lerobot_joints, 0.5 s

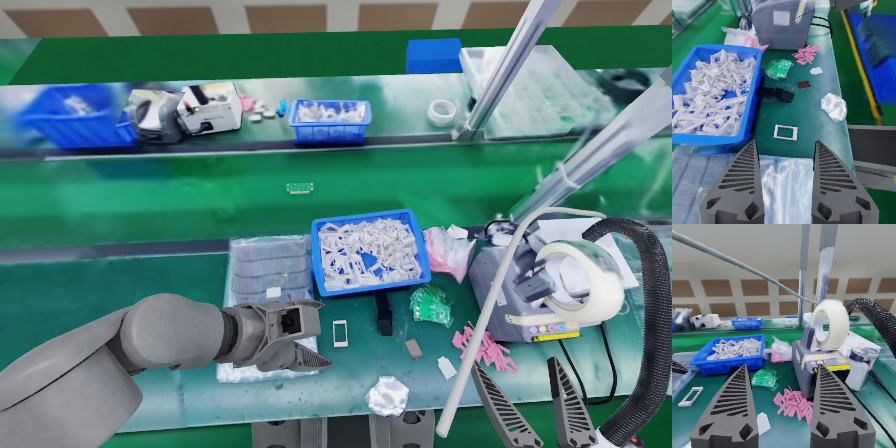R joints -159 5 8 -163 6 -4 7, 306 -255 160, 94 1 -34, 0 -100 -2, 119. L joints 38 66 40 -142 -38 67 -41, 364 57 60, 8 -50 -86, -99 -17 0, 99. Camera 306 36 651, 46 -1 -89, -1 -100 1
{"right_j1.pos": -159.0, "right_j2.pos": 4.8, "right_j3.pos": 7.6, "right_j4.pos": -163.0, "right_j5.pos": 6.1, "right_j6.pos": -4.1, "right_j7.pos": 7.2, "right_grip.pos": 99, "left_j1.pos": 37.6, "left_j2.pos": 66.1, "left_j3.pos": 40.4, "left_j4.pos": -142.2, "left_j5.pos": -37.6, "left_j6.pos": 66.7, "left_j7.pos": -41.4, "left_grip.pos": 83}

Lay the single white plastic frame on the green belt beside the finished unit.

{"right_j1.pos": -159.0, "right_j2.pos": 4.8, "right_j3.pos": 7.6, "right_j4.pos": -163.0, "right_j5.pos": 6.1, "right_j6.pos": -4.1, "right_j7.pos": 7.2, "right_grip.pos": 99, "left_j1.pos": 32.5, "left_j2.pos": 64.1, "left_j3.pos": 45.7, "left_j4.pos": -140.6, "left_j5.pos": -34.3, "left_j6.pos": 66.6, "left_j7.pos": -44.7, "left_grip.pos": 82}
